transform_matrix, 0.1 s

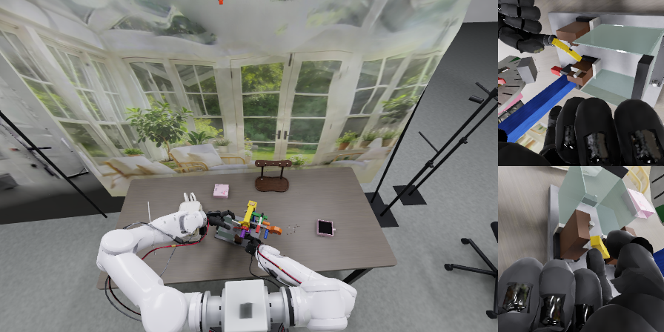R 396 -4 87, 82 57 4, -3 -3 100, 16, tips -13 -138 204, -3 -154 195, -10 -118 108, 4 -116 106, 15 -113 97. L 419 84 170, -48 -75 -45, 84 -25 -49, 73, tips -47 115 200, -28 198 196, -8 128 111, 4 125 96, 20 119 86. Camera -103 -8 1268, 65 -3 -76, -5 -100 -1
right matrix: -0.570 -0.027 0.821 0.396 0.822 -0.028 0.569 -0.004 0.008 0.999 0.038 0.087; gripper: 0.016; thumb: -0.013 -0.138 0.204; index: -0.003 -0.154 0.195; middle: -0.010 -0.118 0.108; ring: 0.004 -0.116 0.106; little: 0.015 -0.113 0.097
left matrix: -0.261 0.836 -0.483 0.419 0.609 -0.245 -0.754 0.084 -0.749 -0.491 -0.445 0.170; gripper: 0.073; thumb: -0.047 0.115 0.200; index: -0.028 0.198 0.196; middle: -0.008 0.128 0.111; ring: 0.004 0.125 0.096; little: 0.020 0.119 0.086

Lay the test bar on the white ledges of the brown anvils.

right matrix: -0.568 -0.023 0.823 0.394 0.823 -0.025 0.567 -0.005 0.008 0.999 0.033 0.087; gripper: 0.019; thumb: -0.013 -0.138 0.203; ring: 0.004 -0.116 0.107; little: 0.015 -0.113 0.096
left matrix: -0.262 0.835 -0.483 0.419 0.608 -0.246 -0.755 0.084 -0.749 -0.492 -0.444 0.170; gripper: 0.075; thumb: -0.046 0.116 0.200; index: -0.027 0.197 0.196
